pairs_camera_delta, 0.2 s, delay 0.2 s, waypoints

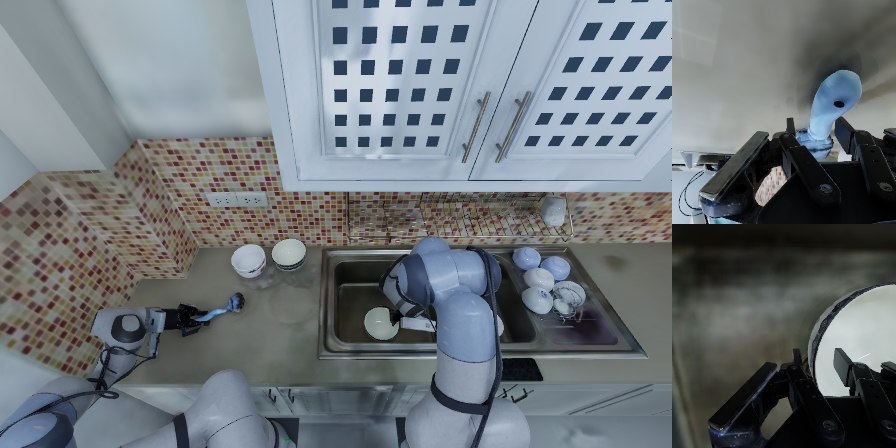R 270 435 1233, -21 70 68, -98 -16 -14, 39. L -512 370 1115, 67 20 71, -49 -61 63, 46. Camera 1077, -2 -69 -72

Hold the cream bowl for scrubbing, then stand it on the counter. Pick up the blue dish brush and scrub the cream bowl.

R: position x=+0 y=+4 z=+6 rotation rx=+0.7 ry=+0.3 rz=-0.4 grip=+1 | L: position x=+4 y=+0 z=+14 rotation rx=+1.2 ry=-1.2 rz=-0.9 grip=+1
